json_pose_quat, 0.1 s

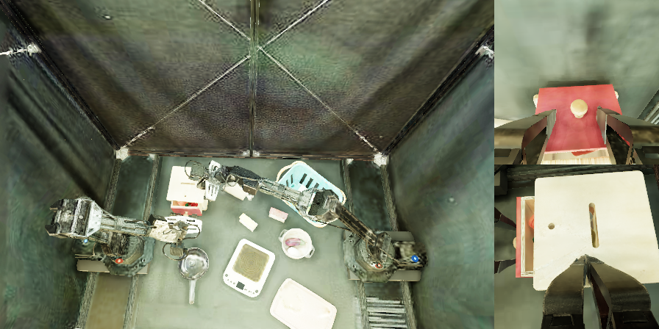R 229 203 136, 4 71 -71, 100 -6 0, 0. L 124 253 71, 51 4 -86, 3 100 7, 46. Camera -210 6 1259, 43 1 -90, 3 -100 0
{"right": {"position": [0.229, 0.203, 0.136], "rotation": [0.262, -0.673, -0.633, -0.279], "gripper": 0.000}, "left": {"position": [0.124, 0.253, 0.071], "rotation": [0.263, 0.024, 0.964, 0.028], "gripper": 0.046}}

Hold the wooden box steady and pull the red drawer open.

{"right": {"position": [0.228, 0.201, 0.117], "rotation": [0.258, -0.672, -0.637, -0.274]}, "left": {"position": [0.129, 0.256, 0.061], "rotation": [0.262, 0.026, 0.964, 0.033]}}
